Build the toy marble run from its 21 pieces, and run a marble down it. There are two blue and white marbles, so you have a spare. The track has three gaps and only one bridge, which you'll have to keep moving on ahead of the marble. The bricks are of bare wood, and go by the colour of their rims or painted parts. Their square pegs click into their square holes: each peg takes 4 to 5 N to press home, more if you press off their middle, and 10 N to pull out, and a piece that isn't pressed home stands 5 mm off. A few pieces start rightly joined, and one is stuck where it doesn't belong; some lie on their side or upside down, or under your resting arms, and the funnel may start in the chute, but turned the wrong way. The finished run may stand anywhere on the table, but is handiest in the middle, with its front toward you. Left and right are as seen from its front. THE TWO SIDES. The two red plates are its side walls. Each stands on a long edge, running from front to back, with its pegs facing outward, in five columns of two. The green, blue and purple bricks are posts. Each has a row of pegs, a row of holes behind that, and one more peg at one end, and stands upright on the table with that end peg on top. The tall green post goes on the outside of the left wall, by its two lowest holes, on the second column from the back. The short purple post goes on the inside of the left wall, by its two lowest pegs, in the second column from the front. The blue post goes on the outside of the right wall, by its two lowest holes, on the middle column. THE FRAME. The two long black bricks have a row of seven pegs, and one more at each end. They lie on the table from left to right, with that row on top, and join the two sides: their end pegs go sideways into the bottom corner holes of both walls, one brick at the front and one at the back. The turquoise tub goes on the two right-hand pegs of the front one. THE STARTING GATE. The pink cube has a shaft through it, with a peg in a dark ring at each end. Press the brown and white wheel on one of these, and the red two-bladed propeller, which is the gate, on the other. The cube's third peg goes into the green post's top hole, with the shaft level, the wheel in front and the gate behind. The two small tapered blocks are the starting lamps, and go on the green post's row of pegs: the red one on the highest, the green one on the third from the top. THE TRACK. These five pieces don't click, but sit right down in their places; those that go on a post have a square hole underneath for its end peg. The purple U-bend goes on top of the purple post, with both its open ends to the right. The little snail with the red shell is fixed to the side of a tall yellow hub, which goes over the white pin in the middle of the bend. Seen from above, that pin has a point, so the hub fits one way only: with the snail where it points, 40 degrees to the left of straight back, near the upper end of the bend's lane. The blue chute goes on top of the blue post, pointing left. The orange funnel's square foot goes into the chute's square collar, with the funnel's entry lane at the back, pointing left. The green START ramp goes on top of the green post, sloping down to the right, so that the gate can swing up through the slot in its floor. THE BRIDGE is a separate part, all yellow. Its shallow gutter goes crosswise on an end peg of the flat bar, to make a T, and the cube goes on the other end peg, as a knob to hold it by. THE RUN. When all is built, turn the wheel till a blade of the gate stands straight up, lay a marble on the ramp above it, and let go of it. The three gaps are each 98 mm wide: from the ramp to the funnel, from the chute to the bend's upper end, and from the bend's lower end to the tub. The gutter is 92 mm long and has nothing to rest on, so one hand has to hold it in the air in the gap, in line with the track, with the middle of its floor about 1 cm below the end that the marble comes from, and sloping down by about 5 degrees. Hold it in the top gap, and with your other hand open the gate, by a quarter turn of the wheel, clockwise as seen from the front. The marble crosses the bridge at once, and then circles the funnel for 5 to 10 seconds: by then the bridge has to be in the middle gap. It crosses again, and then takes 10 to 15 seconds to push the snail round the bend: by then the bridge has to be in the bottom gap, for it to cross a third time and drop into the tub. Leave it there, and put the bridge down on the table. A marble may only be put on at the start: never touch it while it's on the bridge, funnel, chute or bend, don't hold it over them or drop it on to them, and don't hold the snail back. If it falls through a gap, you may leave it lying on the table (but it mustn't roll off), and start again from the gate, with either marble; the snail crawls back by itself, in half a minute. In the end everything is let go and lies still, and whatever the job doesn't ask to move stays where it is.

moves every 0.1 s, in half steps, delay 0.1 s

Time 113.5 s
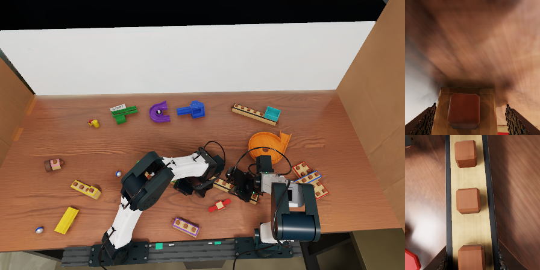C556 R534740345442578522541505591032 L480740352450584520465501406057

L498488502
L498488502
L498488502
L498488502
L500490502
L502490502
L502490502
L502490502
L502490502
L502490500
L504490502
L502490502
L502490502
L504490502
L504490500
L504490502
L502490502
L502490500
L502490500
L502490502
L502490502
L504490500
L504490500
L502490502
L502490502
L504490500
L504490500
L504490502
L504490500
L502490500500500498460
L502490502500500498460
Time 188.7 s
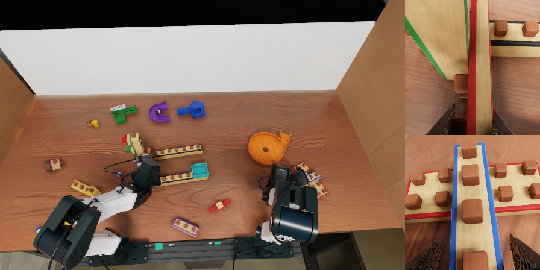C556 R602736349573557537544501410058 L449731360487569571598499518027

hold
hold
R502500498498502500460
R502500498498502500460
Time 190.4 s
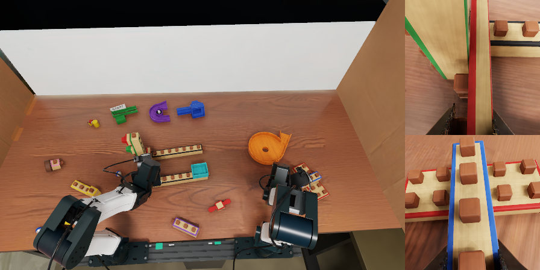C556 R602735347573560534544498410031 L449731360487569571598499518027

R494414542510494507490
R478400569517490519490
R463390590522488527490
R448392595526488536490
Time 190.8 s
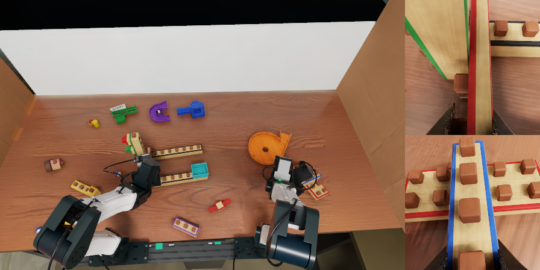C556 R599728349566568530546494411031 L449731360487569571598499518027

R437398593526486542490
R425400578523488545490
R420400570519490545490
R415402555515492547490
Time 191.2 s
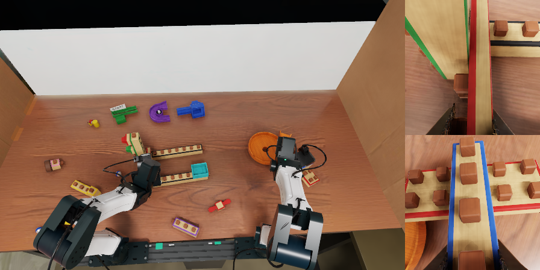C556 R591716357548581533550505414031 L449731360487569571598499518027

R411402545513494547490
R408400531511496549490
R407398523511498549490
R407410521509500549490
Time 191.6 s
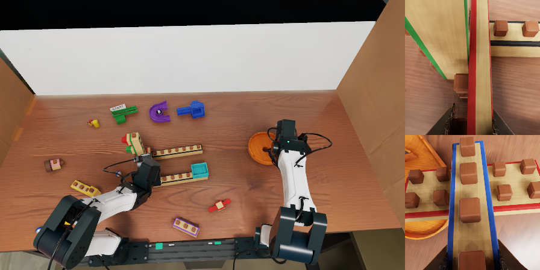C556 R578703359527591530549514414031 L449731360487569571598499518027

R405422521505500548490
R406448533501502550490
R405468543497502550490
R407490551495504550490
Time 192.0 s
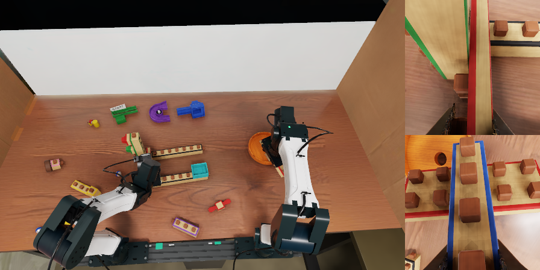C556 R566695361505597525544520412031 L450731360487569571598499518027

R405500553491504548490
R428492538498504536490
R426494538496506536490
R421496542494506538490
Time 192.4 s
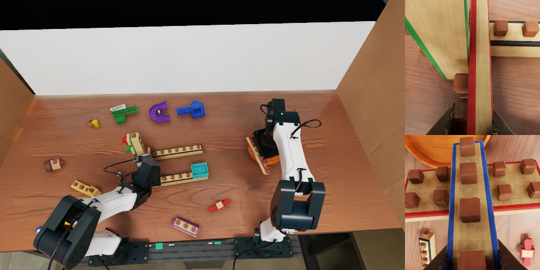C556 R556700367487598516537520409031 L450731360487569571598499518027

R434494536494504532490
R426500534490504533490
R420498537488506535490
R405504543484508541490
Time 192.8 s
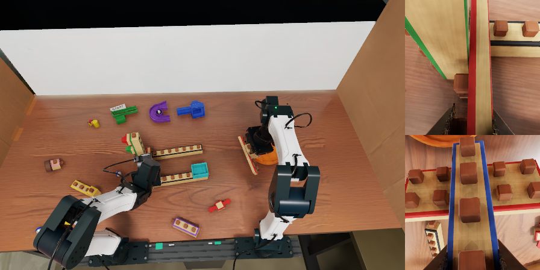C556 R548704371475596509531517406031 L450731360487569571598499518027

R402512536480510543490
R400512534478512543490
R404506531478510541490
R422494526486508533490
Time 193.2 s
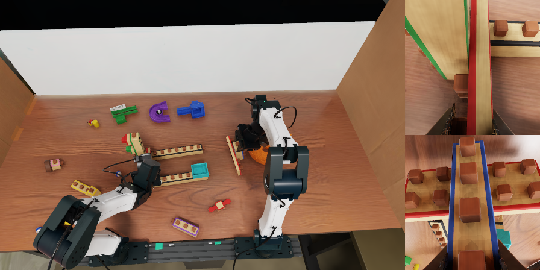C556 R537711377459591497523507403031 L450731360487569571598499518027

R431492518490508529490
R437490514495506524490
R437492512495504522490
R443492513495502520490
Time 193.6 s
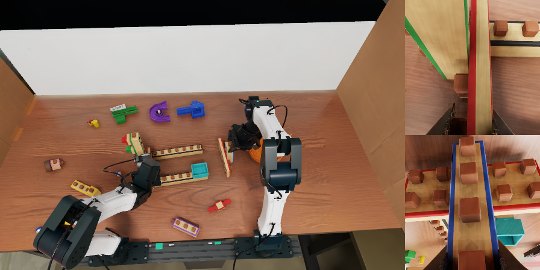C556 R530715378450586490519500402032 L450731360487569571598499518027

R453486511499502516490
R459484514503502514490
R459484512505500512490
R460488506503500512490
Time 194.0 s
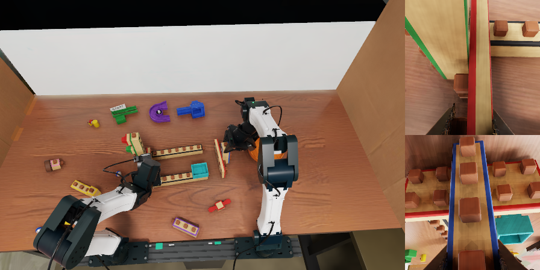C556 R526717379448585489517498402032 L450731360487569571598499518027

R460492502501500510490
R462496498499500510490
R464498492497500510490
R471498490497498510490
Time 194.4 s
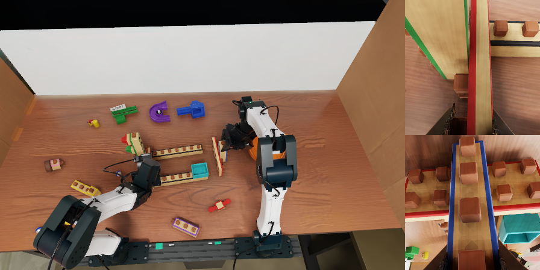C556 R524717380447584491517501401032 L450731360488569571598499518027

R475496491497498510490
R474492493497498510490
R474492493497498510490
R476492493497498510490
R476492493497498510490
R476492493497498510490
R476492493499498510490
R476492493499498510490
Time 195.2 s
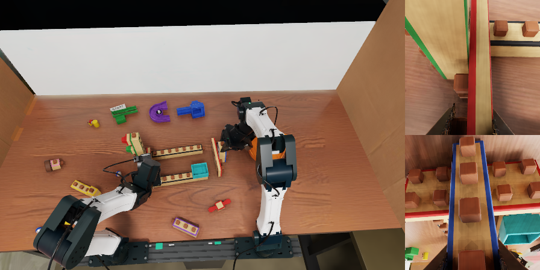C556 R523717380447584491517500401032 L450731360488569571598499518027

R478492493500498508490
R482492495500498506490
R482492495500498506490
R484492497500500506490
R484492497500500506490
R484492497500498506490
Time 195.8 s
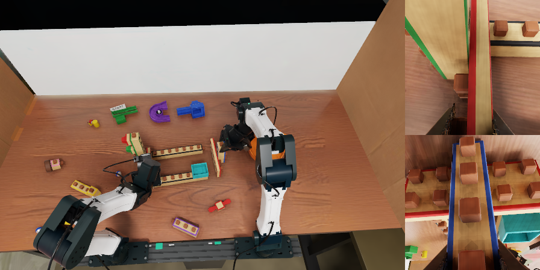C556 R522717380446583490517500401032 L450731360488569571598499518027

R484492497500498506490
R484492497500498506490
R484492497500498506490
R484492497502498506490
R484492499502498506490
R484492497500498506490
R480494495500498506490
R474496495500498506490
R472496494500498508490
R470498492500500508490
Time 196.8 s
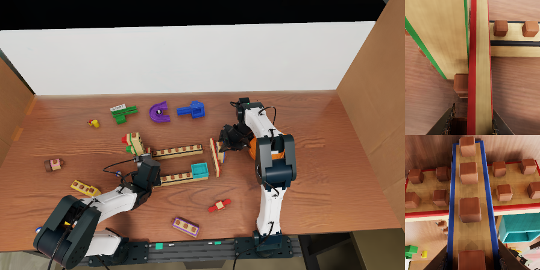C556 R521717380446583490517500401032 L450731360488569571598499518027

R473500490498500508490
R473500488498500506490
R475500487
R477500487
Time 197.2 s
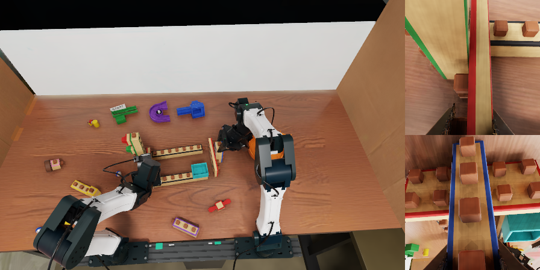C556 R520718380444583491516500401032 L450731360488569571598499518027

R479500487
R479500487
R479500487
R479498487
R479498485
R479500487
R479500487
R479500487
R481500487
R481498485
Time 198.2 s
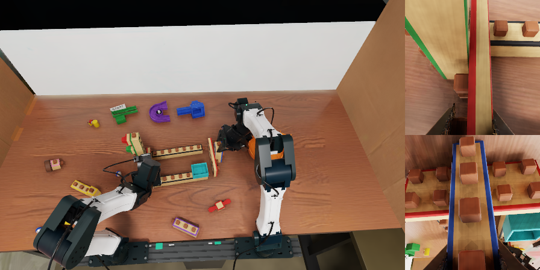C556 R519718380444582492515500401032 L450731360488569571598499518027

R483500487
R487500487
R487500487
R487500487
R487498487
R487500487
R487500487
R487498487
R487500487
R487500487
R489500487
R485500485
R479500481498494502490
R481500481498494502490
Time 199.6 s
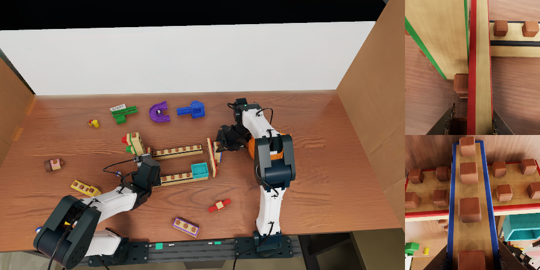C556 R518718380444582491516501401032 L450731360488569571598499518027

R483498483498496502490
R487498485
R489500485
R489498485
R489498485
R489498485
R489498485
R489500485
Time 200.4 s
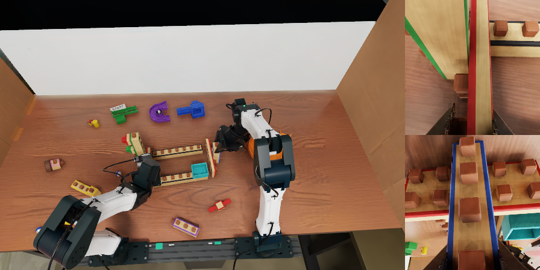C556 R517718379443582491517501401032 L450731360488569571598499518027

R491500487
R496498494
R498498494
R498498496
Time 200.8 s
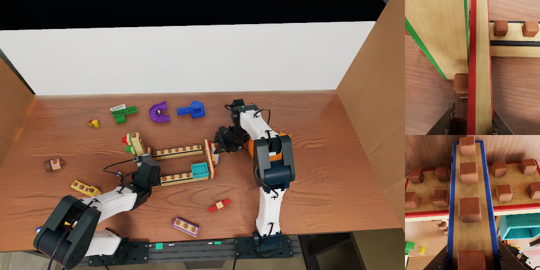C556 R516718378443582490517500402032 L450731360488569571598499518027

R498498496
R498498496
R498500496
R498498496
R498498496
R498498496
R498498496
R498498498
R494500498
R488498497
R484500495
R482500495
R484500495
R490500497
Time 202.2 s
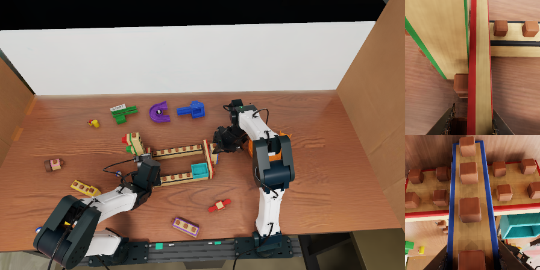C556 R515718378443582490517500402032 L450731360488569571598499518027

R494500498
R494500498
R494500498
R494500498
R494500498
R494500498
R494500498
R496500498
R496500498
R494500498
R496500498
R498500498500500500527
R500500500500500500527
R506492502500500500522
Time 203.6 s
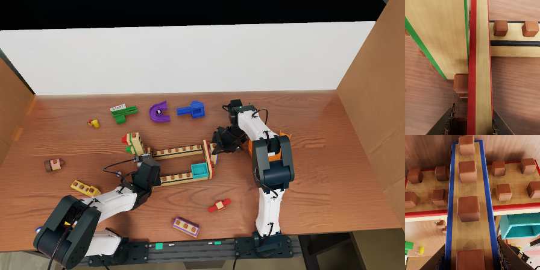C556 R514718377444582489518500402046 L450731360487569571598500518027

R519480511
R531468518
R535456524508502500500
R546438537518494503500
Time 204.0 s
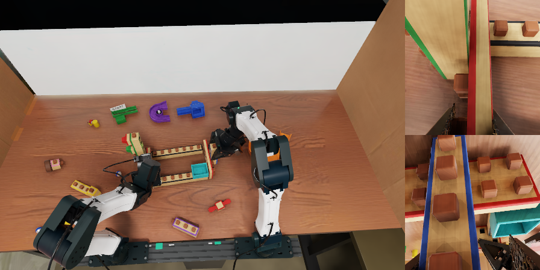C556 R513717374444582485519495402058 L450731360488569571598500518027

R558430537524488505500
R556438539531474510500
R548450537539464514500
R538464534543456517500
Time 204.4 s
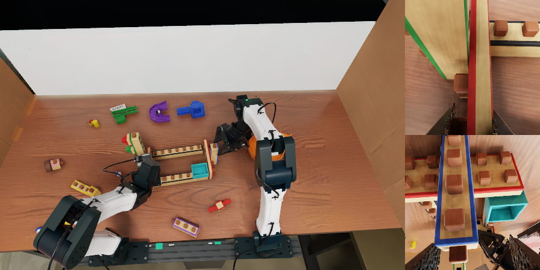C556 R519709375443581485525499403058 L450731360488569571598499518027

R534478530543454517500
R532486530543454517500
R530486528545454517500
R528486528547454519460
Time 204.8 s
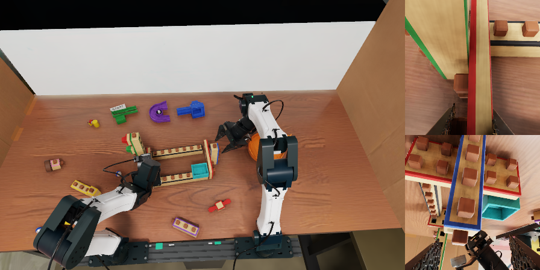C556 R521707376440578483545516412058 L450731360488569571598499518027

R528486528547454519460
R528486528547456519464
R528486530547456519482
R530486528549458519500
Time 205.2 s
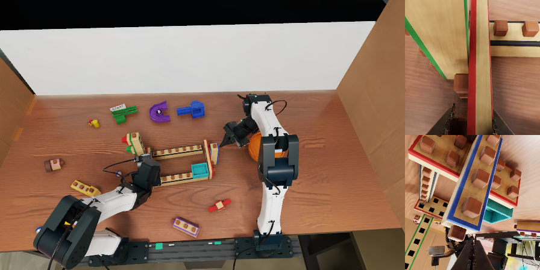C556 R523707376437575482560534428002 L450731360488569571598499518027

R530486530549458521500
R530488528549458521500
R528490528551458521500
R528490528553460521500
